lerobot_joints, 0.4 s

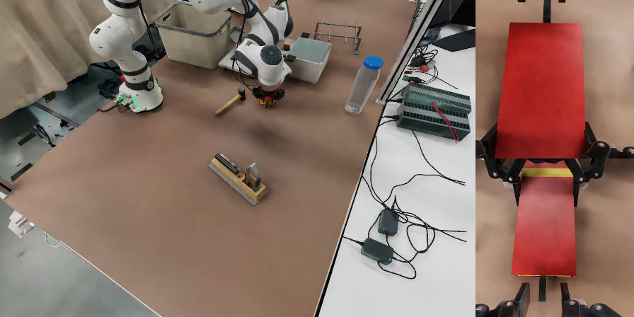R joints 4 27 11 -119 31 139 -121, 528 -305 62, -15 40 -90, 93 36 1, 35. L joints -56 64 1 -68 -17 155 28, 479 -179 18, 14 -40 -90, -94 -35 1, 79. Camera 862 -1147 851, -31 50 -81, 88 48 -3
{"right_j1.pos": 3.7, "right_j2.pos": 27.2, "right_j3.pos": 11.2, "right_j4.pos": -118.9, "right_j5.pos": 30.8, "right_j6.pos": 139.0, "right_j7.pos": -121.2, "right_grip.pos": 40, "left_j1.pos": -56.1, "left_j2.pos": 63.8, "left_j3.pos": 0.8, "left_j4.pos": -67.6, "left_j5.pos": -17.3, "left_j6.pos": 155.2, "left_j7.pos": 27.9, "left_grip.pos": 89}

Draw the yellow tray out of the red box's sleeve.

{"right_j1.pos": 4.2, "right_j2.pos": 28.1, "right_j3.pos": 10.9, "right_j4.pos": -117.8, "right_j5.pos": 30.3, "right_j6.pos": 138.7, "right_j7.pos": -120.1, "right_grip.pos": 41, "left_j1.pos": -56.2, "left_j2.pos": 63.3, "left_j3.pos": 1.1, "left_j4.pos": -68.1, "left_j5.pos": -17.3, "left_j6.pos": 155.1, "left_j7.pos": 27.9, "left_grip.pos": 44}
